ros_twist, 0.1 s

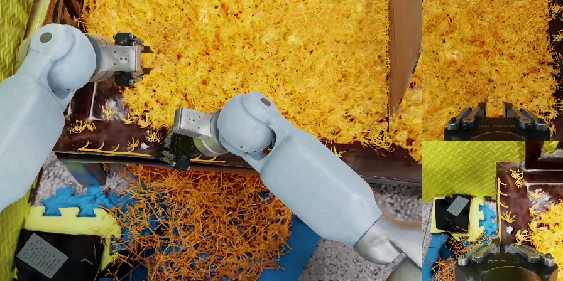R 490 108 10, 15 56 -82, 97 -26 0, 4. L 643 84 112, 30 -41 -86, -90 18 -40, 27. Camera 114 58 1286, 29 -5 -96, -17 -99 0

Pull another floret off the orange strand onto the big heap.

right_twist: {linear: {x: 0.000, y: 0.000, z: 0.000}, angular: {x: 0.00, y: 0.00, z: 0.00}}
right_gripper: {position: 0.000}
left_twist: {linear: {x: 0.004, y: 0.005, z: 0.004}, angular: {x: 0.00, y: 0.00, z: 0.00}}
left_gripper: {position: 0.028}
